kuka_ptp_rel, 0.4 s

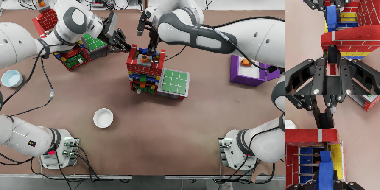R joints 35 16 12 -96 14 117 -37, 417 0 316, -11 26 -96, 97 -19 -16, 27. L joints -23 0 -7 -124 -57 125 106, 439 111 317, -14 -71 -69, -98 19 -1, 19. Camera -68 31 1063, 32 0 -95, 1 -100 0

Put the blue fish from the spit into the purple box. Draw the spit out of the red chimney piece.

R: PTP_REL {A1 0.01, A2 -0.05, A3 -0.02, A4 -0.15, A5 0.09, A6 0.28, A7 -0.02}
R: GRIP(0.0)
L: PTP_REL {A1 1.34, A2 -0.88, A3 1.15, A4 -0.72, A5 0.66, A6 -1.84, A7 1.19}
L: GRIP(0.1)
